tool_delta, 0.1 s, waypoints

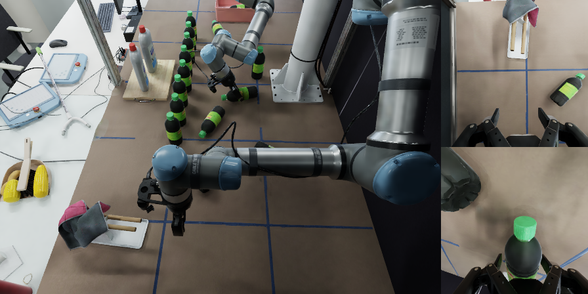R 101 968 1025, 52 85 0, -25 16 96, 88. L -118 779 294, -2 100 -2, 4 2 100, 88. Camera 993, 0 81 58, 100 0 0

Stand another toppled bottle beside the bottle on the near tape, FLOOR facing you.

R500501500499500499460
